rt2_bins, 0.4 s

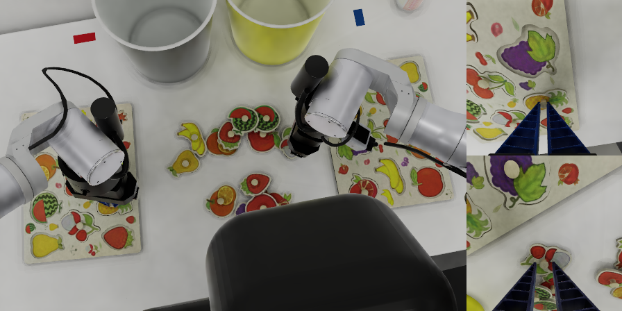R 347 -142 19, 0 7 -100, -86 52 3, 25. L 291 227 23, -14 4 -99, -34 -94 1, 11. Camera 104 31 1112, 21 -4 -98, -20 -98 0

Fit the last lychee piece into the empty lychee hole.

0 128 128 128 128 126 130 255 128 128 127 128 128 128 194
